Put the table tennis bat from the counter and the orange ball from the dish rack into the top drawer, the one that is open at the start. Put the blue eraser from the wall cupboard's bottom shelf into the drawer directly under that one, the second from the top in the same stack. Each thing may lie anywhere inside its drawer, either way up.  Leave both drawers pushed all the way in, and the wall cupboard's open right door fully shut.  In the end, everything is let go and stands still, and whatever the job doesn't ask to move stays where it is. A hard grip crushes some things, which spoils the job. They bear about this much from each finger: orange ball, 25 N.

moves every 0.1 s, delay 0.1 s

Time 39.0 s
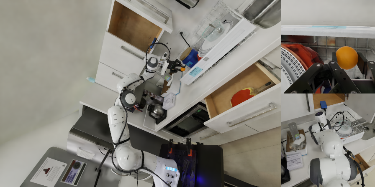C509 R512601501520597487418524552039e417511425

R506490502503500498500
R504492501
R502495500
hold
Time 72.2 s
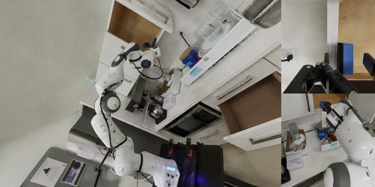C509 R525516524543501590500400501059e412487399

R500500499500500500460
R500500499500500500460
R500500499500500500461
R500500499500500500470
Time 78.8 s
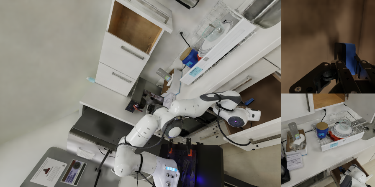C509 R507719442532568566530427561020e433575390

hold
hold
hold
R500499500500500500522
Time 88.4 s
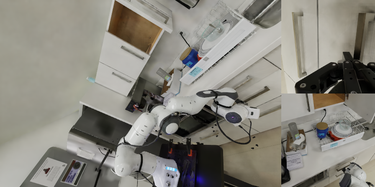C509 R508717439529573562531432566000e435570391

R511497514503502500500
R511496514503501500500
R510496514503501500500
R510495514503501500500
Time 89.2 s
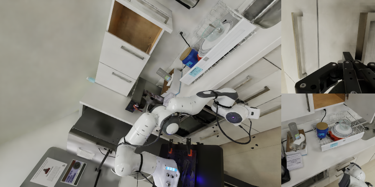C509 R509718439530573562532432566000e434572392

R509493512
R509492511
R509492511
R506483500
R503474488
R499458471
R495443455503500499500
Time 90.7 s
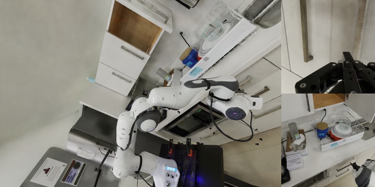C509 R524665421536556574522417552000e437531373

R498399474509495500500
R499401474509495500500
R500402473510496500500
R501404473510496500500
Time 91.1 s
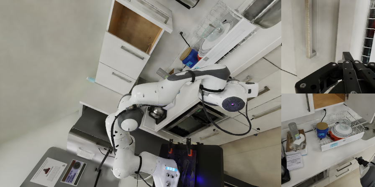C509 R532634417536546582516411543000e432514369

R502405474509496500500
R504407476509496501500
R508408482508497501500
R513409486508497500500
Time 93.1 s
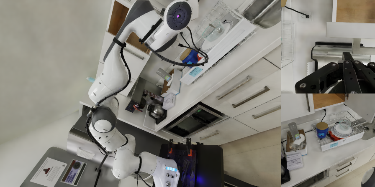C509 R557517427528507596500400507000e420494369

R503510487498504504500
R503510487498504504500
R501509489498503503500
R499508492
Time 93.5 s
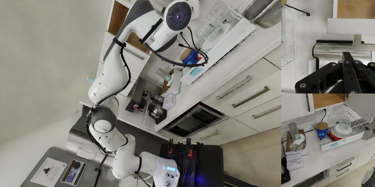C509 R559518425530508595502400507000e420494369

R497505496
R497502499
R497500501
R498498502
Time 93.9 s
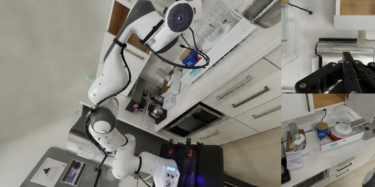C509 R559520424531509595503400509000e420493369

R499499502
R499499501
R500500501
hold
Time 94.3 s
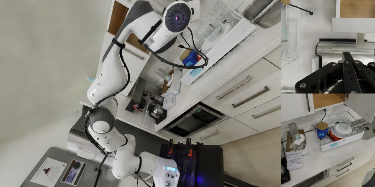C509 R558519424531510595503400509000e419492369

hold
R495501504
R489501507
R481501511
R476499512
R470497514
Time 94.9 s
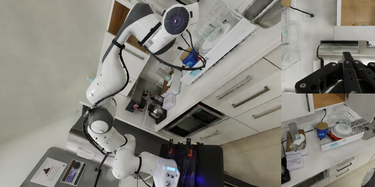C509 R554520427530511595505401510000e417489370

R467496514501501497500
R458496520501502497500
R449497526501503497500
R440497536501503497500
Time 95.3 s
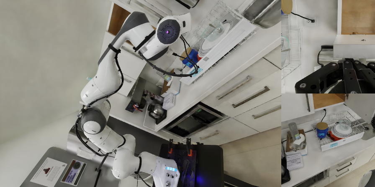C509 R545520433530511595505401510000e409482372

R434497542501504497500
R434497548500504497500
R436497552500505497500
R441497556500505497500
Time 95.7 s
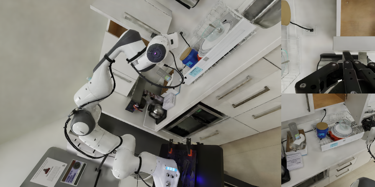C509 R528520447532510594506401509000e395473378

R446497558500505497500
R454496561500504497500
R460495563500504497500
R469494566501504497500
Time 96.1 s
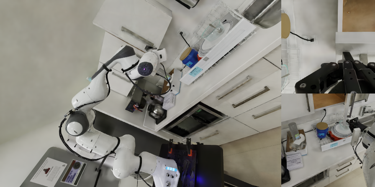C509 R513521466535512593506401510000e383468384

R476493568501504497500
R484492571502504497500
R491492573502503497500
R500490575503503497500
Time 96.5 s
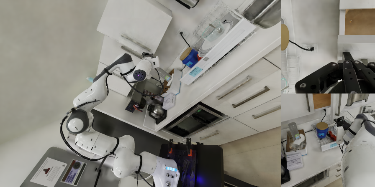C509 R503522487538513592507401512000e380467389

R510489578503503497500
R520490576504503497500
R527492574504503497500
R532493565505504498500
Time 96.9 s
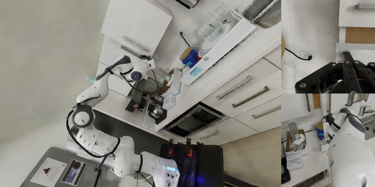C509 R500520507539514591506401513000e385469393

R534494558505504498500
R534495547505504498500
R532495539504503498500
R529495530504503498500
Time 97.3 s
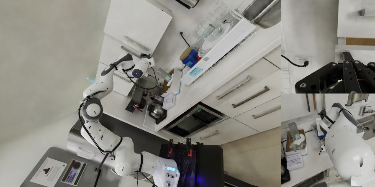C509 R504520520541513590505401512000e394474397

R526494524504503499500
R523494520503502499500
R521494518503502499500
R520495518503502498500e516515515
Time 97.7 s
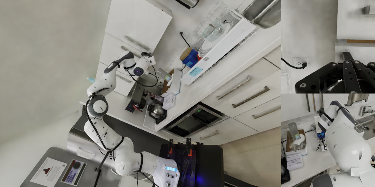C509 R507520525542512590506401511000e399478400

R519496518502501498500e515515515
R518497517502501498500
R517497515
R516497512
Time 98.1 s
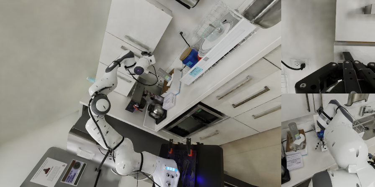C509 R509520529542512590506401510000e401479402

R515498509
R514498508
R514498507
R513498506
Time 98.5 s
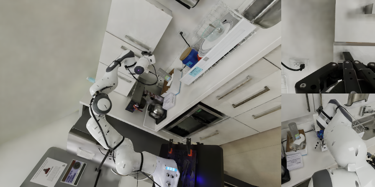C509 R509520529542511590506401510000e401480403

R511498506
R509498506
R508498506
R508498506
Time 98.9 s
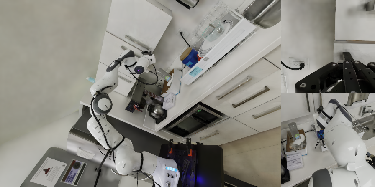C509 R510520529543511590505401510000e402480403

R508498506
R503498496502500499514
R498499486502500499506
R489500469502500499540
R479500453502500498534
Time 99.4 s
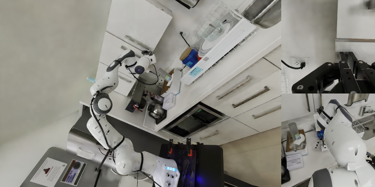C509 R511521528543512589506401510010e400479402

R469500438502500498540
R462501429502500498540
R460501432501500498540
R461501438501500498540
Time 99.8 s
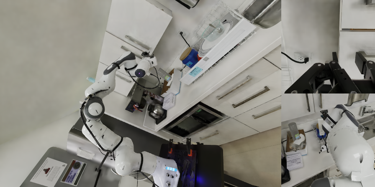C509 R506523513543511589505401510046e392473396

R468499456502500499540
R476497472503500500532
R483495484503500500524
R489494491504499500514
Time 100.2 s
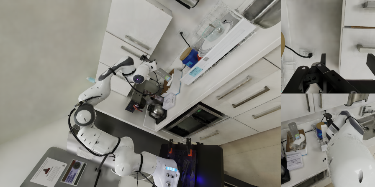C509 R500525504544513589504401512082e383469393

R493493493504500500505
R495492493504500500500
R496493493503500500500
R497495495
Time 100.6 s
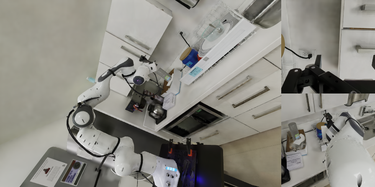C509 R499524502543510590504401510088e381468392

R498497498
hold
hold
hold
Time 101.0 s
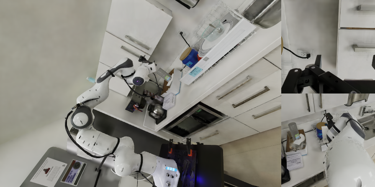C509 R498523501543509590504400509088e380467392

hold
hold
hold
hold
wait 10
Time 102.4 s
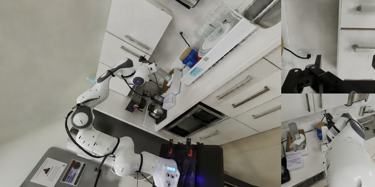C509 R498523502543509590504400508088e380467392

hold
hold
hold
hold
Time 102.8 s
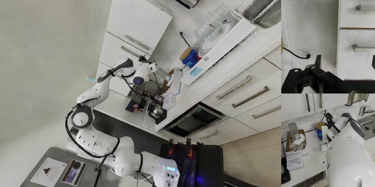C509 R498523502543509590504400508088e380468392

hold
hold
hold
hold
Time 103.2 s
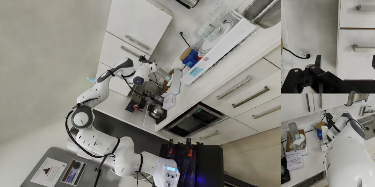C509 R498523502543509590504400508088e380468392

hold
hold
hold
hold
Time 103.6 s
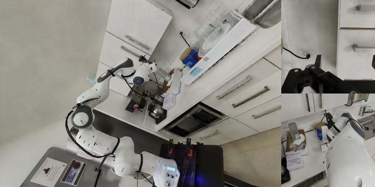C509 R498523502543509590504400508088e380468392

hold
hold
hold
hold
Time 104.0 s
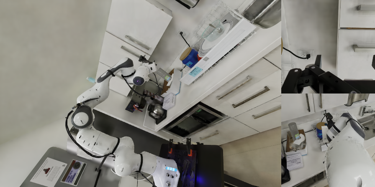C509 R498523502543509590504400508088e380468392

done
